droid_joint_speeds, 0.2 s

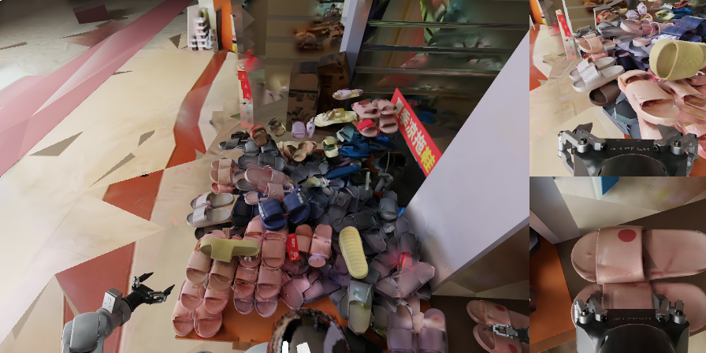R joints -73 -28 -32 67 109 -21 -36, 213 -835 170, 26 -15 -95, -33 -94 6, 75. L joints 142 -52 -113 -122 -53 34 52, 305 458 303, 76 -32 -57, -39 -92 -1, 102. Camera -59 70 1263, 69 2 -72, 5 -100 1

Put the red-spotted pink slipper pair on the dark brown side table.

[-0.26, 0.45, 0.23, -0.26, -0.06, 0.13, 0.16, 0.67, 0.00, 0.00, 0.00, 0.00, 0.00, 0.00, 0.00, 0.00]
